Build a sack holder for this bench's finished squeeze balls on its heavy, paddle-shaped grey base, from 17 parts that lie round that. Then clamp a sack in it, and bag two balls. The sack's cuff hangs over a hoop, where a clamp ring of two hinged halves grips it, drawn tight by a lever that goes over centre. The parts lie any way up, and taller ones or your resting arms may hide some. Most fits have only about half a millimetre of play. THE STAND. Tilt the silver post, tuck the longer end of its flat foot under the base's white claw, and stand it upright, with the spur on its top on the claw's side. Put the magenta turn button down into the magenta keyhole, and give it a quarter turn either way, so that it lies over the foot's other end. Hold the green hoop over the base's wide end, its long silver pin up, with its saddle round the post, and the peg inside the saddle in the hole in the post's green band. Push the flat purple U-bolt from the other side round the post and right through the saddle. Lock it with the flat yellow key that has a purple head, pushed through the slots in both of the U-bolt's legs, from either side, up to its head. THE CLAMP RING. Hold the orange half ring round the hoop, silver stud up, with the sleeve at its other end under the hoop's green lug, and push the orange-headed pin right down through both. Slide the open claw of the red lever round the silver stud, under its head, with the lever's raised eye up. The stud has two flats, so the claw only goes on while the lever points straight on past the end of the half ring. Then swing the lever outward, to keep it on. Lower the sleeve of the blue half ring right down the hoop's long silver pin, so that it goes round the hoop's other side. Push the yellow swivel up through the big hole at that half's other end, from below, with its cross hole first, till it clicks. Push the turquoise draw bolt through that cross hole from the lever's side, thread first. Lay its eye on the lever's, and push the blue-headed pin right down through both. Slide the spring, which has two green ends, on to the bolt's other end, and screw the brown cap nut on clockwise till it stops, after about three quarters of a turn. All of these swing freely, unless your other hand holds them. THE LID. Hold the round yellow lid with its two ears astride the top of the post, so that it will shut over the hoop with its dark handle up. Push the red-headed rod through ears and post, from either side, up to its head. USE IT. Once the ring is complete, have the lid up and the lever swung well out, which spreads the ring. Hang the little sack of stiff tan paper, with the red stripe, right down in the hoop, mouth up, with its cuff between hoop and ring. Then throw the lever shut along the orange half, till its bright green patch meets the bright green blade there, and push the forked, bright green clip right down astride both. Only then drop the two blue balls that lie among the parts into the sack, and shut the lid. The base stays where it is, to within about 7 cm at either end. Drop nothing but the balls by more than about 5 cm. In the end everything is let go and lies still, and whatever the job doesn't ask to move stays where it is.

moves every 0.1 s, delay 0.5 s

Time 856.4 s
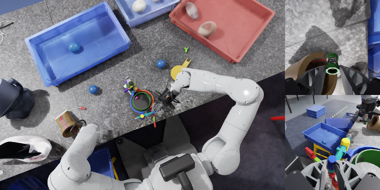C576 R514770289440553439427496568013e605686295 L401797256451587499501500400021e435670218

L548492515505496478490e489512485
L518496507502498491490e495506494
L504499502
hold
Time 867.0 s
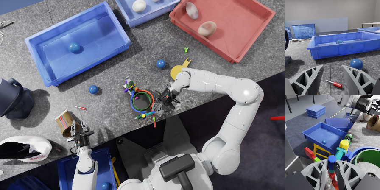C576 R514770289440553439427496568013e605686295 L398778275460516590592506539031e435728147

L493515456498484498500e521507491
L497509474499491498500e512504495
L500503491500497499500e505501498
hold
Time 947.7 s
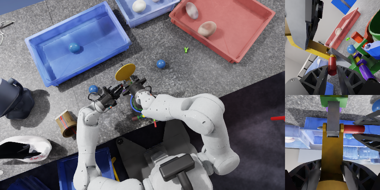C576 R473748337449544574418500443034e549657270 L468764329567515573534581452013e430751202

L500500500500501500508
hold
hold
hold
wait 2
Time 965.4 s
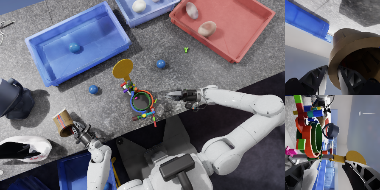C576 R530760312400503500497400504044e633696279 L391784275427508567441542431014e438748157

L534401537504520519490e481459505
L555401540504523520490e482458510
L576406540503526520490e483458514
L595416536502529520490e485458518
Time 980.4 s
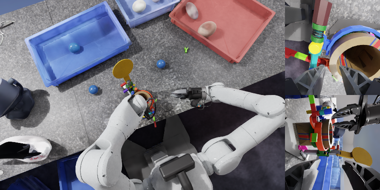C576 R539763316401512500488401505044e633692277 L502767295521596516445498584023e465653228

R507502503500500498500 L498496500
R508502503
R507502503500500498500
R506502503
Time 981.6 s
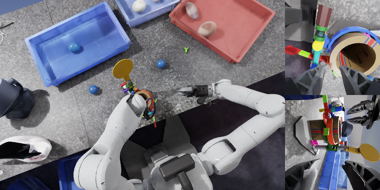C576 R549767319402522500478403506044e631688277 L501763294521596516445498584023e464651225

R504501502
R504502501500500499500
R504502501
R504502501500500498500
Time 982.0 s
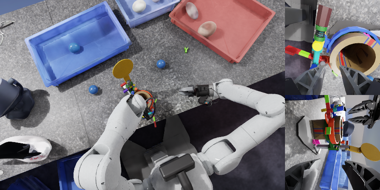C576 R551768320403524500476403507044e631687277 L501763294521596516445498584023e464651225

R504501501
R502500501
hold
hold
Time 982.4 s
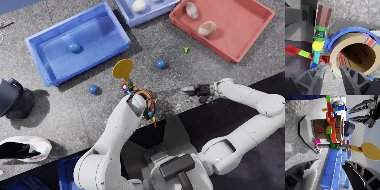C576 R553768321403525500475403506044e631687277 L501763294521596516445498584023e464651225

hold
L501500501e500500500
L503499503501498499500e501500501
L506498507502496498500e501500501
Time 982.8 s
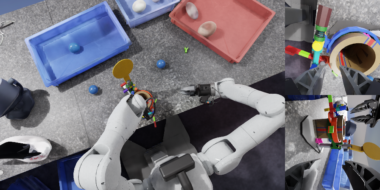C576 R554769321403526500474404507044e631687277 L501762294521596516445498584023e464651225

L508498510502494498500e501501502
L510497512503492497500e502501503
L511496514503490497500e502501503
L510496515503488497500e502501504
L510496515503487496500e502502504
L509497514502485496500e502502504
L508497513501484497500e503502505
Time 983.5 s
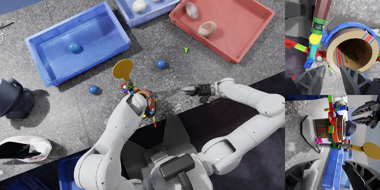C576 R554769321403526500474404507044e631687277 L503761298522595521439497579023e465651225

L507498511500484498500e503502505
L505499508499483498500e503502505
L504501503497482498500e503502505
L503502499496482499500e503502505
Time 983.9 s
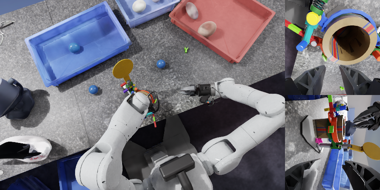C576 R554769321403526500474404506044e631687277 L507759305522593530422498563023e466652226

L503503495494483499500e503502505
L504504489492484500500e503503506
L503505485491484500500e503503506
L506505481490486500500e503502505
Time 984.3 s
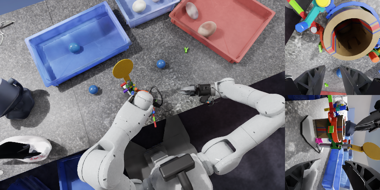C576 R554769321403526500474404506044e631687277 L508758308517593534410500543023e467652228

L505505477488487501500e503503505
L507504474487489501500e503503505
L508503472487490501500e503502505
L510502471488491501500e503502504
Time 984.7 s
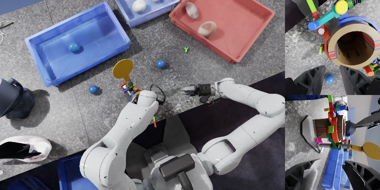C576 R554769321403526500474404506044e631687277 L509760304508596527401504514023e468653230

L510501471488493500500e503502504
L510499472488494500500e503502504
L508498474488496501500e502502504
L509498476489497500500e502502504
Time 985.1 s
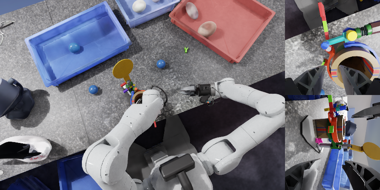C576 R554769321403526500474404506044e631687277 L510761295503599512400504497023e469654232

L508498480491498500500e502502503
L507497483493499500500e501501502
L506498488495499500500e501501502
L504499493497499500500e501501501
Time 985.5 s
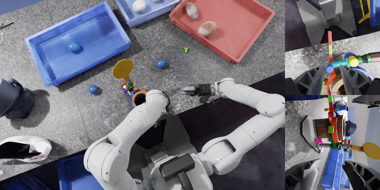C576 R554769321403526500474404506044e631687277 L514761282502600492401500485024e470655233

L502500497e500501501
hold
hold
hold
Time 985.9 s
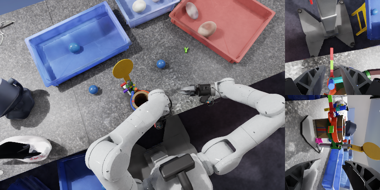C576 R554769321403526500474404506044e631687277 L516760275502598482402499482024e470655234

hold
L501505499
L501509499
L500510498
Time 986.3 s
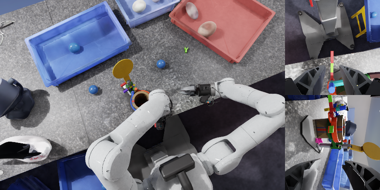C576 R554769321403526500474404506044e631687277 L516759274502598481402498482024e470656234

L499510498
L499509498
L499508498
L499507499
L499507499
L500507499
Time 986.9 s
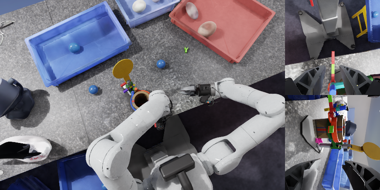C576 R554769321403526500474404506044e631687277 L517763274502598481402499481024e470657236

L500506498
L499505498
L499505499
L499505499
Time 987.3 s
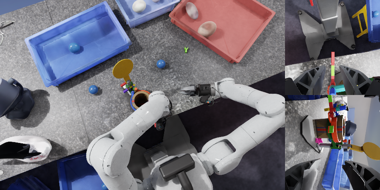C576 R554769321403526500474404506044e631687277 L517765274502598481402499481024e470658237

L499505499
L499505499
L500506499
L500506499
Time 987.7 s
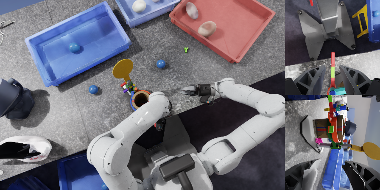C576 R554769321403526500474404506044e631687277 L517767274502598481402499481024e470658238

L499505498
L499505498
L499504499
L499502499
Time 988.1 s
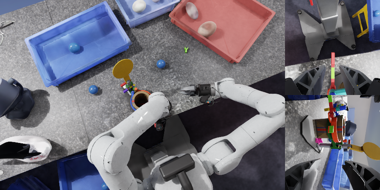C576 R554769321403526500474404506044e631687277 L517769274502598481402499481024e471659238

hold
hold
hold
L500505499
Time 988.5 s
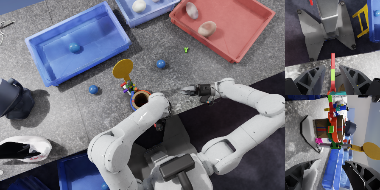C576 R554769321403526500474404506044e631687277 L517770273502598481402499481024e471660239

L500508498
L500509497
L499509498
L499507498
L500505498
L500505498
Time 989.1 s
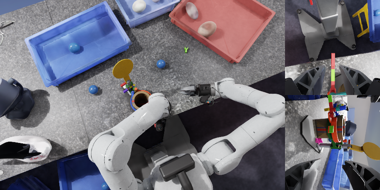C576 R554769321403526500474404506044e631687277 L517772273502598481402499481024e471660240

L500506498
L500506498
L500505499
L500505499
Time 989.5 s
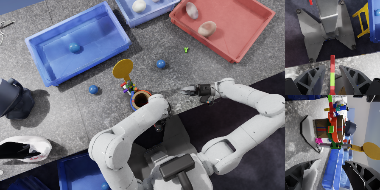C576 R554769321403526500474404506044e631687277 L517774273502598481402499481024e471661241

L500505499
L500504498
L499504498
L499504499
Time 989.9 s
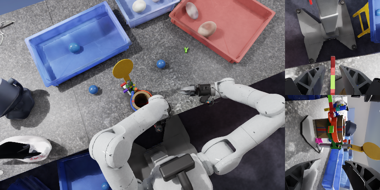C576 R554769321403526500474404506044e631687277 L517776272502598481402499482024e471662242

L500505499
L500505499
L500504498
L500504498
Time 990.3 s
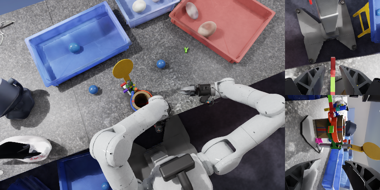C576 R554769321403526500474404506044e631687277 L517778272502598481402499481024e471663242

L500503499500501500476
L500502499500501500476
L500501499499500500489
L500500499499500500493
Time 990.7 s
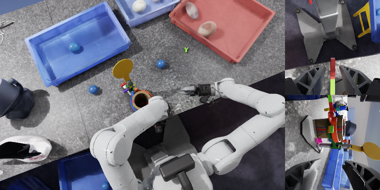C576 R554769321403526500474404506044e631687277 L517780272502598481402499481024e471663243

L500500499500500500493
L500500499500500500493
hold
hold
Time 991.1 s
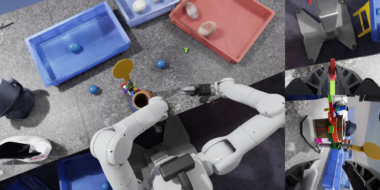C576 R554769321403526500474404506044e631687277 L517780272502598481402498482008e471664243

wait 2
L505500501500492500493
L510500501500484500493
L511501503501482500493
L510501504501483499493
L510500504501483499493
L511500505501482500493
L511501507501482500493
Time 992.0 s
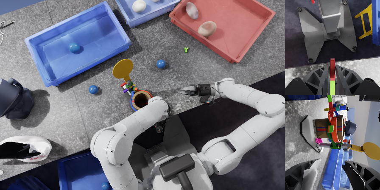C576 R554769321403526500474404506044e631687277 L519780272505598481405499470008e472664243

L511500508500482500493
L510500509500482500493
L510500510501483499493
L509500511501483499493
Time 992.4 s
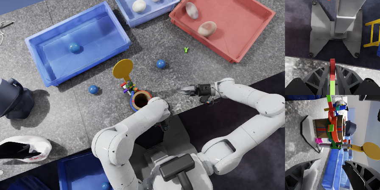C576 R554769321403526500474404506044e631687277 L523780273510598484416500446008e473663243

L508500511501482499493
L508500512501482500493
L507500513500482500493
L506500514501482499493
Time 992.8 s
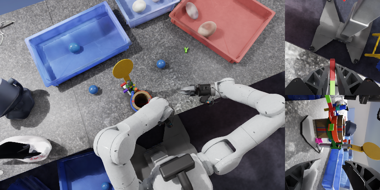C576 R554769321403526500474404506044e631687277 L527780276514598487431501427008e474664244

L505500514501482499493
L504500514500482500493
L504500515501482500493
L502500515501482500493
